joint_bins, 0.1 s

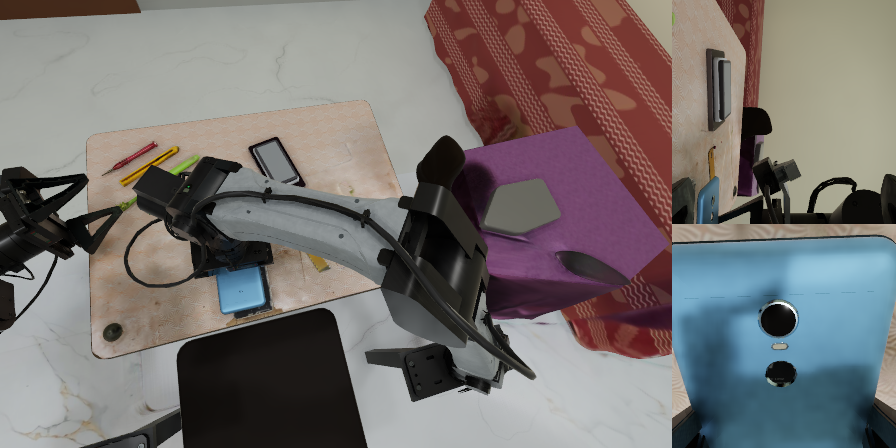R joints 53 128 105 -66 -4 53, 257 42 49, -4 5 -100, -1 -100 -5, 72. L joints 11 111 35 68 74 -87, 376 219 135, 46 -89 -3, 8 0 100, 91. Camera 91 -22 614, 33 -21 -92, -25 -96 12

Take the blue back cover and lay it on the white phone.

128 128 128 128 128 128 170 128 128 128 128 128 128 238
